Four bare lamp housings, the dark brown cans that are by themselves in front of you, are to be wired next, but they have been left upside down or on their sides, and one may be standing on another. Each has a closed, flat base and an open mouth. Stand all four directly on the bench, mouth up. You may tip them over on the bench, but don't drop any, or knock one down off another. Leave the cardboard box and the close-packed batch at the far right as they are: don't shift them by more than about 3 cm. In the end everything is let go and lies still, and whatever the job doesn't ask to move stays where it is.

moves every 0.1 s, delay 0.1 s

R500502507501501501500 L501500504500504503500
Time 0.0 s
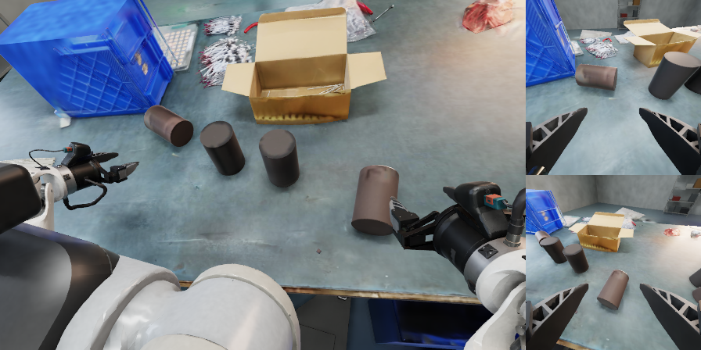C557 R546610304490557581599500513083e507614205 L378644368538560570588500452082e360630251

R499504514503502502500 L501501508500507506500
R498512521502504505500 L502501517501514511500
R497519525500507507500e500507508 L504502523501519515500
R496521521497507507500e502503505 L503502527501522518500
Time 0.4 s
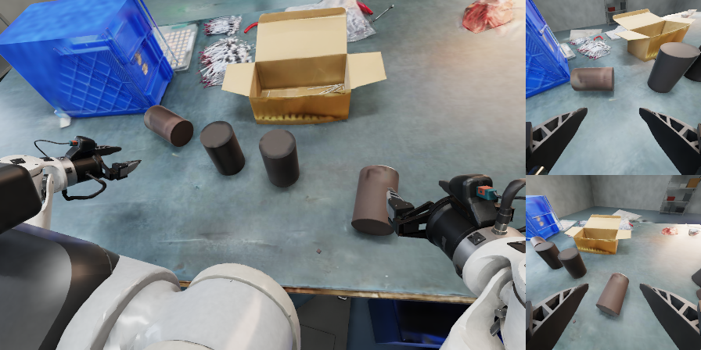C557 R547614312493555583600506505083e507616207 L380644375542566563576514436082e349626260

R495522514494506506500 L504502528500524519500
R497517511495505504500 L502500529501524520500
R497516508494503503500 L501500529501524520500
R497520505492503503495e522466482 L501501527500523519495
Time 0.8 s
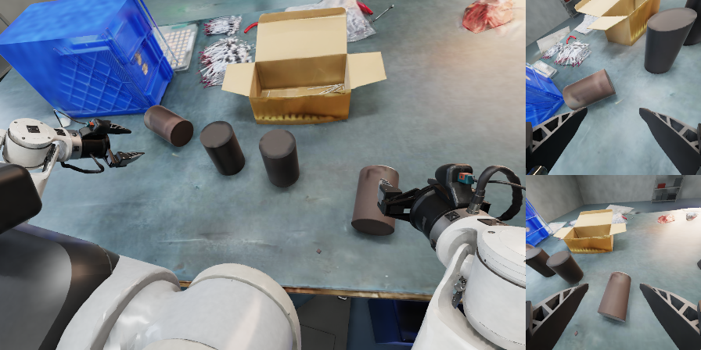C557 R546621317496560580599513496083e511612206 L382645386542577548540532414082e333616282

R498523505491504503495 L501501527501521518495
R499525505490505502500 L501501526501520517500
R498525506490505502500 L501501525500520516500
R498527507489504502500 L501502527501520516500
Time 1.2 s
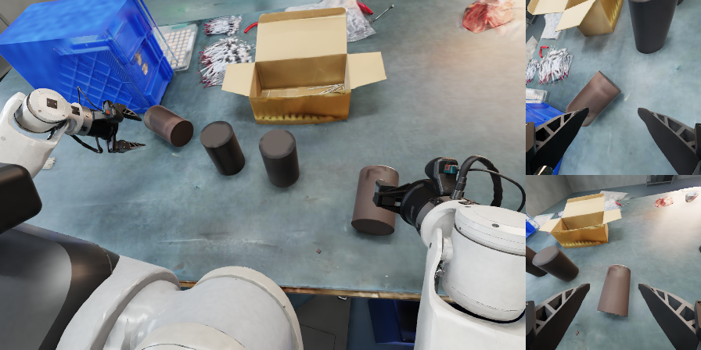C557 R546630320499569572598515486078e520602203 L383645396534586537502539408078e330606301

R499529507489505502500 L501504528501520517500
R499530507488505501500 L503507528501521517500e518486539
R498531508488504501500e526487520 L504507530501521517500e521485538
R498531510488504500500 L502509529501520517500
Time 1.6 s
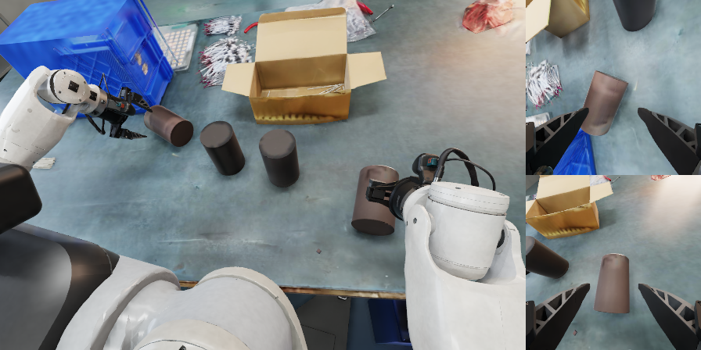C557 R546642323503580559596514476078e530596209 L384648408522593530463536414078e337601316

R499531509488504500500 L503511527500519516500
R499522508492503500500e525478522 L501510520500513511500
R500516505494502500500e522471517 L501506514500508507500
R500511499495500500500 L499503507500504504500e502490507
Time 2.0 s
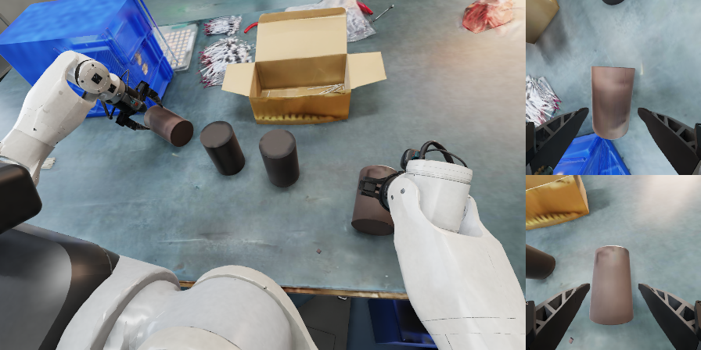C557 R546651327506587549595511470078e539590217 L385652416511596527440528425078e345598326

R500505498 L501500502e498492503
R500502499 L497499501
hold
hold
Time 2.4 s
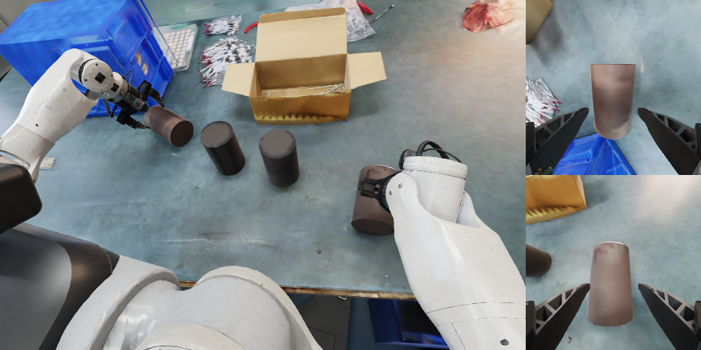C557 R546652326506588548595511470078e541587220 L386652417510596527439527426078e346597327

R499508502 L500506502
R498514505 L501513504
R499519508 L503522505
R499523511e515477521 L503526505
R500520508e514477520 L501522503
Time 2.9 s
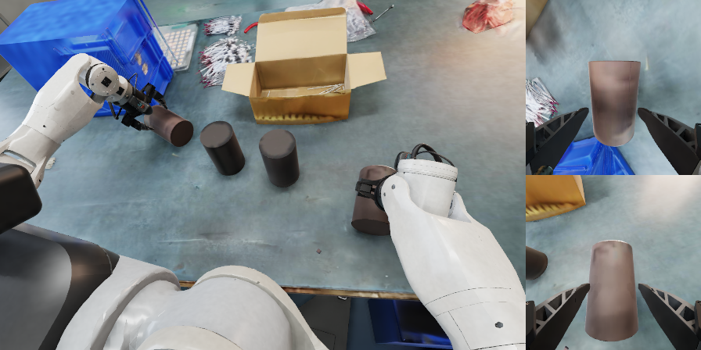C557 R545659331505587549594511469078e544584224 L387659419511596527439528426078e348598328

R501516502 L500515502e502498503
R501509500498505502500 L501509501499494497500e500497502
R502504500497510503500 L499505499497487495500
R502504498494518506500 L499504498496478491500
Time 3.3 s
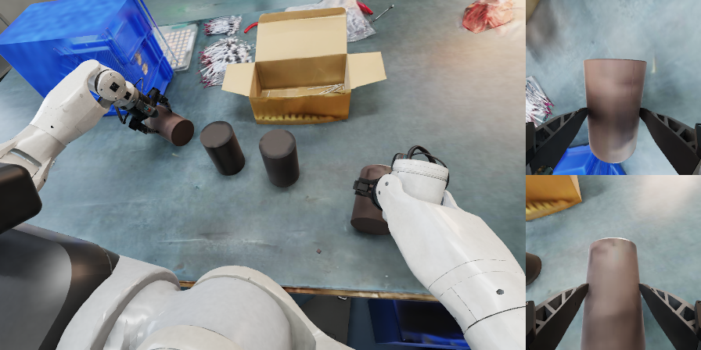C557 R545662332506589546592513463079e548577231 L387662420512595527447529420078e349599328

R502503496492524509500 L501503497495472488500
R502503495492526511500 L502503496494471486500
R502503496493528511500 L503503497494472486500
R503503496494529511500 L502503499495472486500
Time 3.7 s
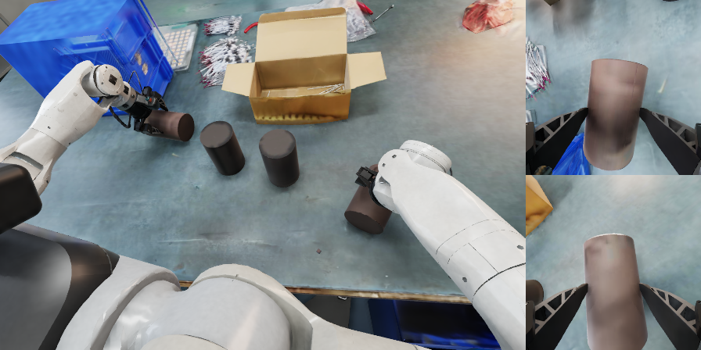C557 R545662332506593535567522429079e551569239 L388662420520594527492529405079e350601327

R502504495494528511500 L502503499495473485500
R501504495495529512500 L501503499496474484500
R502504494496530512500 L502503499497474483500
R501504494497530512500 L501503499498475482500
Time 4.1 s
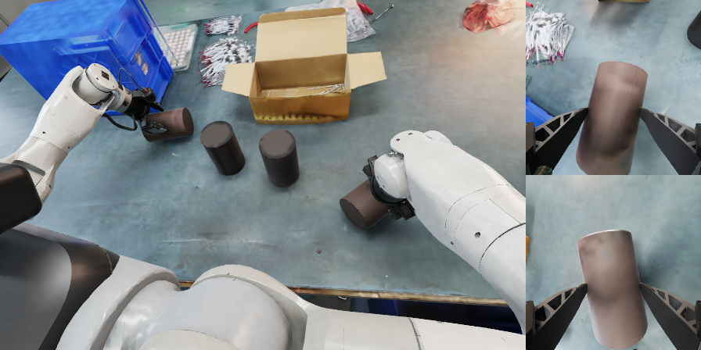C557 R545662332502596528525527407079e552564244 L388662421530590532537520409079e350607323

R500504495498530512500 L501502500499476482500
R500502491504528509500 L499502500500476482500
R504502489503520506500e496522472 L500504498500487490500
R497503495498507507500 L500505497499497498500
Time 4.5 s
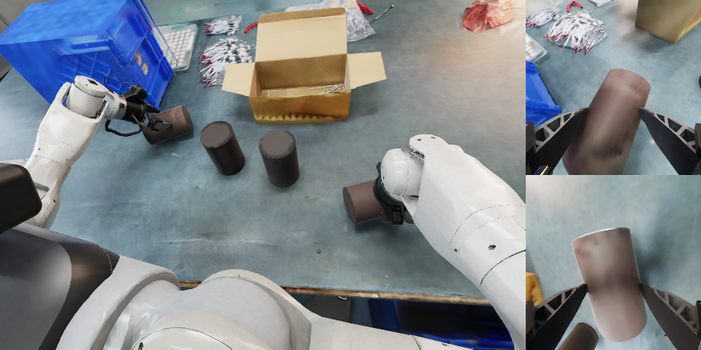C557 R545662330500595532488532406079e551569239 L388661422539581543565509425078e350614317

R497505501494502504500 L500505497
R496505503496514509500e492547495 L500505498499489493500
R493505505499526513500e490547492 L499502497500485489500
R500500500500500500500 L500500500500500500500
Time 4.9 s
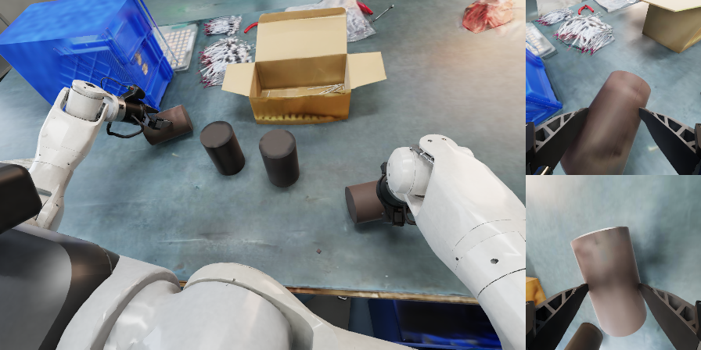C557 R547661330499595530470528409078e550575236 L388661422540578549574503433078e351616315

R500500500500500500500 L500500500500500500500
R505503494499496498500 L500500500500497497500
R503503496 L500502498
R502501499
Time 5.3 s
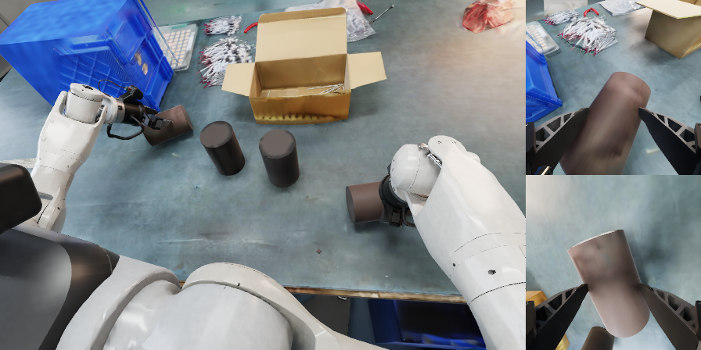C557 R548662329499596530470528409078e549580234 L388661422540578548574503433078e351618313

hold
hold
R500501499 L500495498
R500502500 L498491496
R499503500500503501500 L496487496
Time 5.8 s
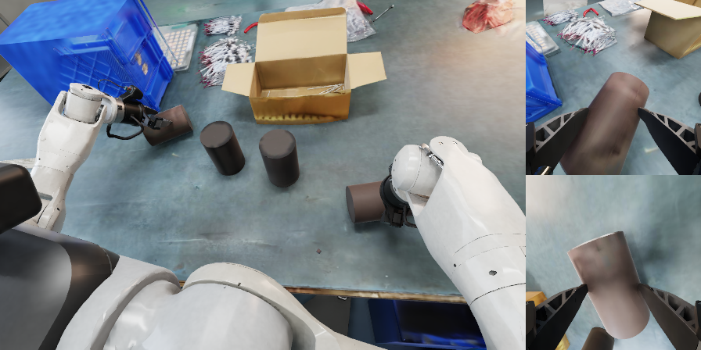C557 R548662329499595530470528409078e548582233 L388659421540578548574503433078e351617313

R499503499500506502500e491527494 L496487496
R499503499500506503500e489534492 L497487497
R497503500500505504500 L498490498
R498503499501510505500 L499493498
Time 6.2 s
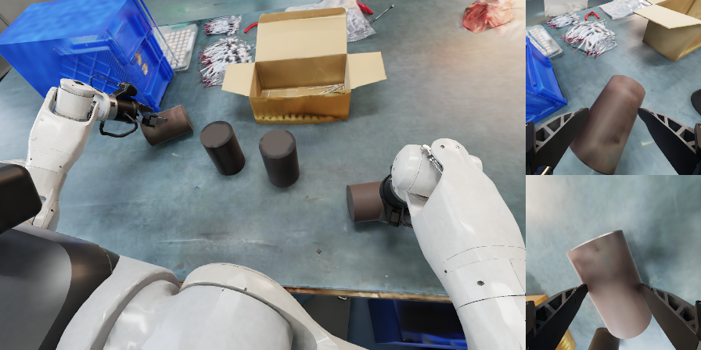C557 R548662330498595531462528412078e545590232 L386654420540578548574503433078e348616312

R498504499501515507500e485530492 L499495498
R497504498502517508500e480537491 L499497499
R497503498503517509500
R498504497503516508500
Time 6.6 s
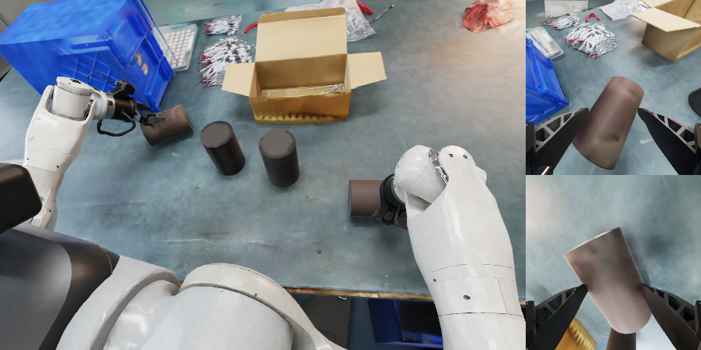C557 R547662331496593536440527424079e539601229 L386653420540578548574503433078e348616312

R498504497503517508500e477530493
R498504497503517507500e473534494
R497504498504517508500
R497504497504516507500
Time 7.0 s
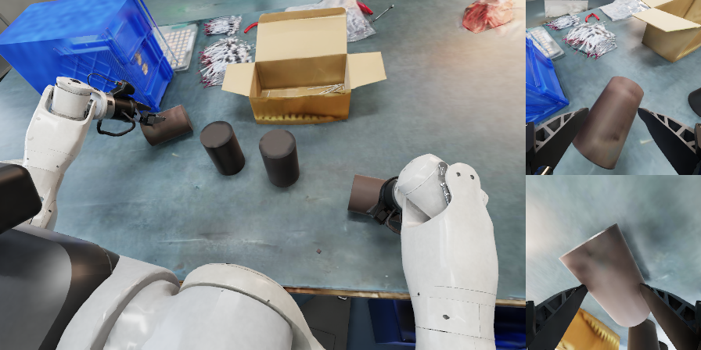C557 R547662331496590544422525443079e531611227 L386653420540578548574503433078e348616312

R498505496504516506500
R498504496504514505500e472524496
R498504496503512505500e471523498
R497501496502507504500
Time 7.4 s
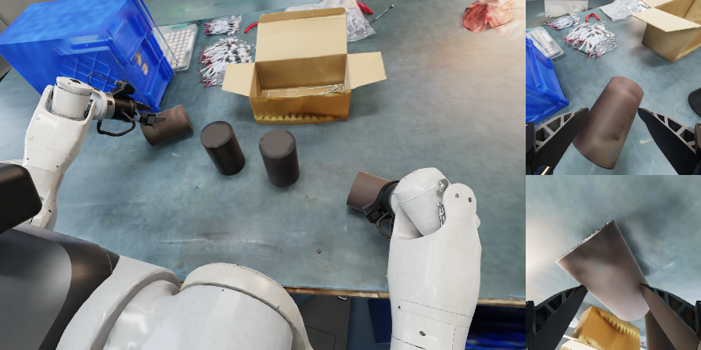C557 R547661331500586551411523462079e523618225 L386653420540578548574503433078e348616312

R498499495500502502500
R498497495
R499495496
R500494497
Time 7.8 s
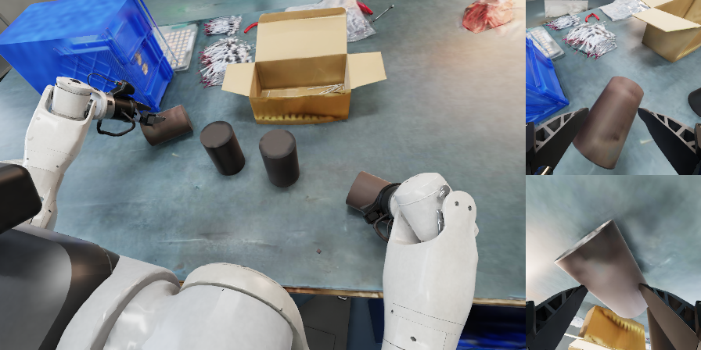C557 R546661330499586550409521463078e520620224 L386653420540578548574503433078e348616312

R501494498 Le505503500
R501494499 Le505504500
R500495499500501500500
R500496499e497502501
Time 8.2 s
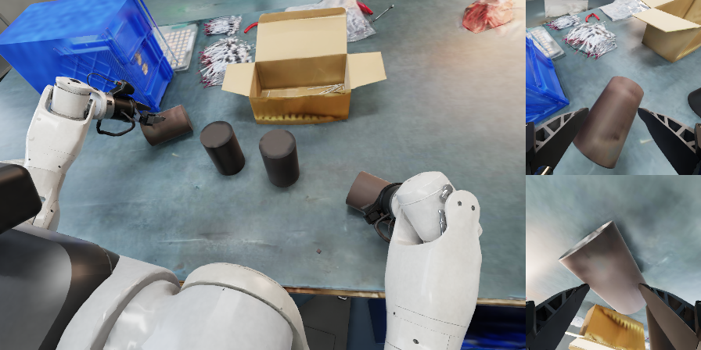C557 R547659329500587550409521464078e520619224 L386653420540578548574503433078e349617312

R500496499
R500495500
R501495500
R501496499
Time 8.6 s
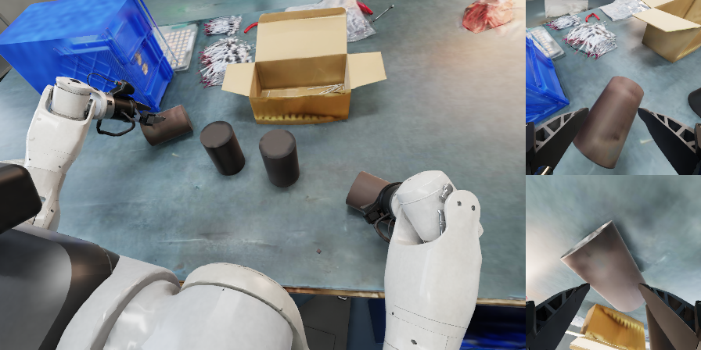C557 R546658329500587550409520464078e520620224 L386653420540578548574503433078e349617312

R501496499
R501496499
R500496499
R500496499
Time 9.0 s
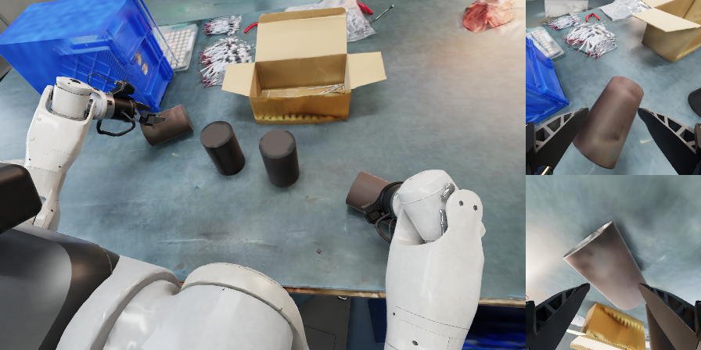C557 R547657328500587550409521464078e520619224 L386653420540578548574503433078e349617312

R500496499
R501496499
R501496499
R500496499
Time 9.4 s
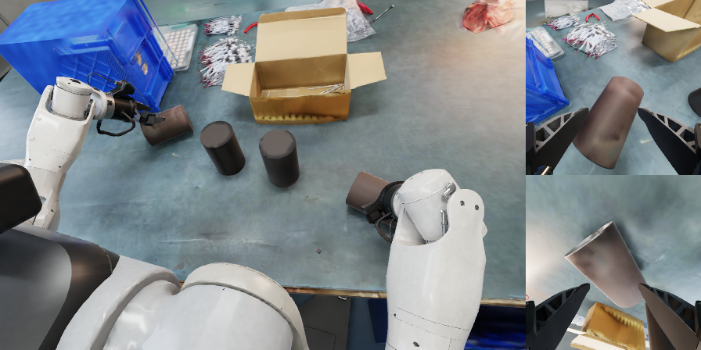C557 R547656328500587550409521464078e520619224 L386653420540578548574503433078e349617312

R500497499
R500498500
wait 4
R504493499501500497500 L496496503502500502494
R508487499501501494500 L492492505504500503494
